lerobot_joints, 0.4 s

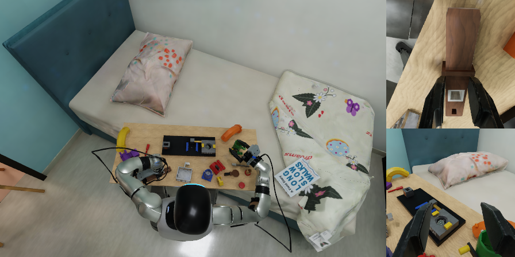R joints -16 -73 0 13 65 4 57, 333 -213 289, 67 75 0, 75 -67 0, 60. L joints -68 58 -79 -13 106 -69 6, 219 172 103, -2 3 -100, 87 49 0, 26. Camera -105 -14 1226, 48 1 -87, 6 -100 2
{"right_j1.pos": -16.5, "right_j2.pos": -73.4, "right_j3.pos": -0.4, "right_j4.pos": 13.3, "right_j5.pos": 64.5, "right_j6.pos": 4.0, "right_j7.pos": 56.6, "right_grip.pos": 76, "left_j1.pos": -68.4, "left_j2.pos": 58.5, "left_j3.pos": -79.0, "left_j4.pos": -13.1, "left_j5.pos": 106.5, "left_j6.pos": -68.7, "left_j7.pos": 6.0, "left_grip.pos": 32}

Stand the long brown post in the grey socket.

{"right_j1.pos": -16.5, "right_j2.pos": -73.4, "right_j3.pos": -0.4, "right_j4.pos": 13.3, "right_j5.pos": 64.5, "right_j6.pos": 4.0, "right_j7.pos": 56.6, "right_grip.pos": 76, "left_j1.pos": -70.9, "left_j2.pos": 60.2, "left_j3.pos": -77.2, "left_j4.pos": -14.8, "left_j5.pos": 103.8, "left_j6.pos": -71.0, "left_j7.pos": 5.8, "left_grip.pos": 0}
